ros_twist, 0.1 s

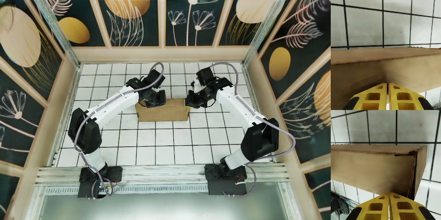R 294 -122 178, 16 47 -87, -1 -88 -48, 0. L 310 5 178, 26 -38 -89, -1 -92 39, 0. Camera -165 5 951, 49 -2 -87, -2 -100 1

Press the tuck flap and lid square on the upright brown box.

right_twist: {linear: {x: -0.004, y: -0.010, z: 0.067}, angular: {x: -0.01, y: 0.02, z: 0.00}}
right_gripper: {position: 0.000}
left_twist: {linear: {x: -0.012, y: -0.001, z: -0.015}, angular: {x: 0.00, y: 0.00, z: 0.00}}
left_gripper: {position: 0.000}
